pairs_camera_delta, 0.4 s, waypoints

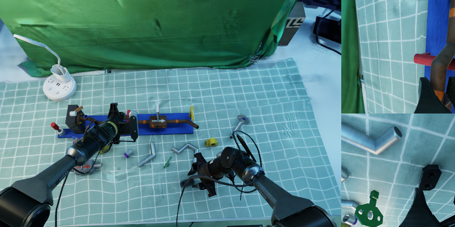R 82 234 836, -45 48 75, 30 87 -38, 39. L -182 19 887, 12 -24 96, 1 97 24, 25. Camera 902, 2 -43 -90

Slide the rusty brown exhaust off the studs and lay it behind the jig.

R: position x=+0 y=+0 z=+0 grip=+1 | L: position x=+1 y=-3 z=-1 rotation rx=+0.7 ry=+0.8 rz=+0.0 grip=-1
